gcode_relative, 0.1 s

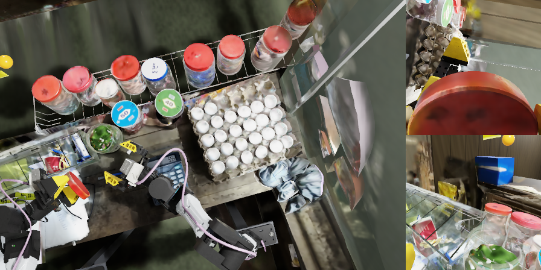R 385 35 201, 67 74 0, 74 -67 -2, 94. L 347 160 260, 42 -90 -14, 30 -1 96, 90. Camera 350 -231 1235, 4 -1 -100, -24 -97 0

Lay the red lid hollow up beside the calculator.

T1 G91 G1 X-11.8 Y-5.9 Z5.5 A0.5 B-0.3 C4.2 S94.4
T2 G91 G1 X-0.9 Y-8.9 Z-2.3 A-0.5 B-2.0 C-2.8 S49.0
